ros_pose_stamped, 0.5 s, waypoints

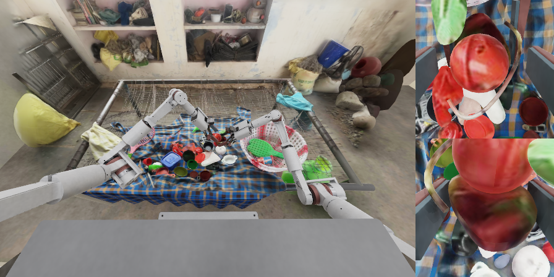R 606 -65 189, 2 77 -64, 100 -2 0, 57. L 607 -46 234, -3 -57 -82, -100 4 1, 67. Base. Camera 117 2 839, 61 0 -79, 0 -100 0
right_pose: {position: {x: 0.6057, y: -0.0654, z: 0.1887}, orientation: {x: -0.647, y: -0.632, z: -0.304, w: 0.298}}
right_gripper: {position: 0.0571}
left_pose: {position: {x: 0.6066, y: -0.0461, z: 0.2339}, orientation: {x: 0.663, y: -0.685, z: 0.207, w: 0.219}}
left_gripper: {position: 0.0665}
base: {forward: 0.0000, left: 0.0000, turn_left: 0.000}

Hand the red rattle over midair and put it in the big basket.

right_pose: {position: {x: 0.6212, y: -0.1068, z: 0.1900}, orientation: {x: -0.692, y: -0.586, z: -0.319, w: 0.275}}
right_gripper: {position: 0.0158}
left_pose: {position: {x: 0.6186, y: 0.0324, z: 0.2352}, orientation: {x: 0.587, y: -0.768, z: 0.186, w: 0.180}}
left_gripper: {position: 0.0554}
base: {forward: 0.0000, left: 0.0000, turn_left: 0.001}
